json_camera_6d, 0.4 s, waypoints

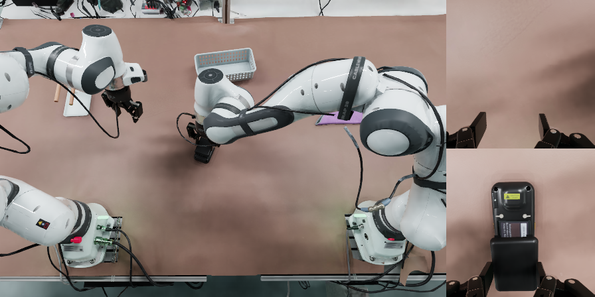R -71 -11 1023, -10 55 83, 94 33 -10, 56. L -351 -115 975, -8 55 83, 93 33 -13, 66. Camera 1036, 0 -35 -94
{"right": {"position": [-0.071, -0.011, 1.023], "rotation": [0.328, -0.770, 0.547, 0.940, 0.326, -0.105], "gripper": 0.056}, "left": {"position": [-0.351, -0.115, 0.975], "rotation": [0.352, -0.766, 0.538, 0.933, 0.334, -0.134], "gripper": 0.066}}

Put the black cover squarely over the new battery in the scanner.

{"right": {"position": [-0.071, -0.011, 1.046], "rotation": [0.342, -0.781, 0.523, 0.937, 0.326, -0.127], "gripper": 0.016}, "left": {"position": [-0.351, -0.115, 0.975], "rotation": [0.352, -0.767, 0.536, 0.933, 0.336, -0.132], "gripper": 0.066}}
